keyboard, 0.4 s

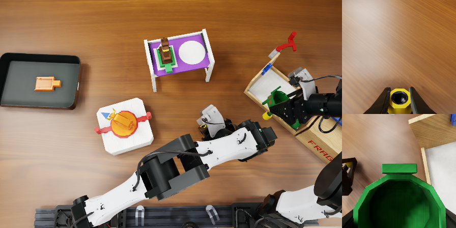R 309 778 275, -61 75 27, 72 38 57, 64. L 104 885 234, -46 72 52, 78 5 62, 20. Camera 903, 0 95 30, 100 0 0

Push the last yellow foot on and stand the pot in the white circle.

R> x13 L> x13
